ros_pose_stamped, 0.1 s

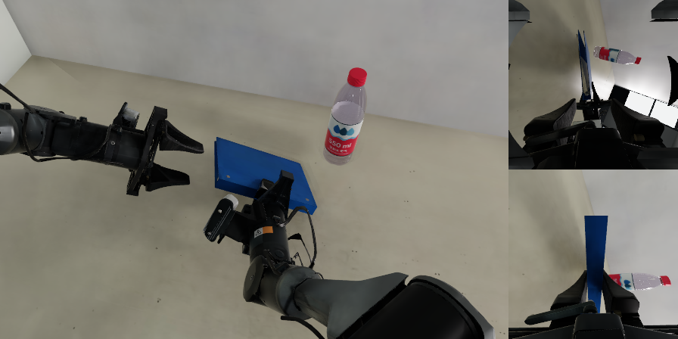R 407 33 91, 88 26 -39, 46 -28 84, 21. L 381 155 166, 31 -84 -45, 38 -32 87, 60. Camera 18 -54 691, 58 16 -80, 26 -97 0
right_pose: {position: {x: 0.4075, y: 0.0330, z: 0.0906}, orientation: {x: 0.627, y: 0.552, z: 0.498, w: 0.234}}
right_gripper: {position: 0.0211}
left_pose: {position: {x: 0.3807, y: 0.1550, z: 0.1660}, orientation: {x: 0.813, y: 0.249, z: 0.029, w: 0.525}}
left_gripper: {position: 0.0604}

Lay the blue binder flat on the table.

right_pose: {position: {x: 0.4133, y: 0.0429, z: 0.1371}, orientation: {x: 0.573, y: 0.568, z: 0.537, w: 0.245}}
right_gripper: {position: 0.0000}
left_pose: {position: {x: 0.3796, y: 0.1561, z: 0.1828}, orientation: {x: 0.788, y: 0.296, z: 0.045, w: 0.538}}
left_gripper: {position: 0.0616}
